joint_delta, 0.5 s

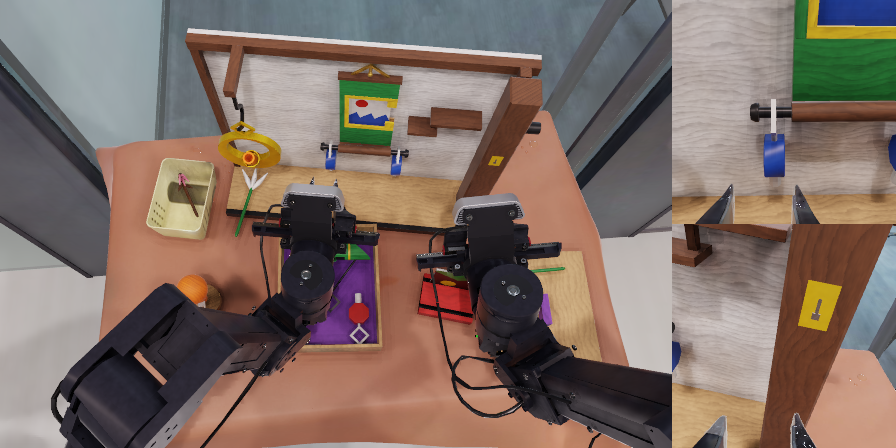R joints 27 99 28 58 27 -1, 407 -191 141, 96 -2 -27, 1 -99 14, 32. L joints -42 133 59 68 -35 -4, 463 10 98, 98 -13 -14, -13 -99 0, 27. Camera 126 -3 813, 37 0 -93, -3 -100 -1

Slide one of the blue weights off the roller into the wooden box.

R489537480613535532499 L506538547492502499501
